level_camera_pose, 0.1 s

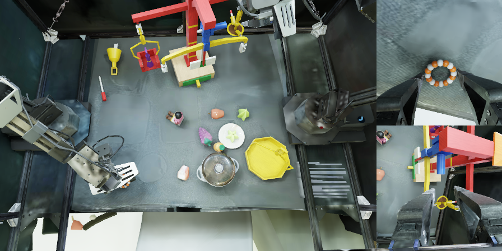R 127 416 396, -57 78 28, -28 -50 82, 27. L -236 808 39, -4 100 3, 90 2 44, 49. Camera 828, 0 96 29, 100 0 0
R532604349443578528472450582027 L441702260496600503590502544049

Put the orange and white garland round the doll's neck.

R532604349443578528472450582028 L447692262499600501586500551006
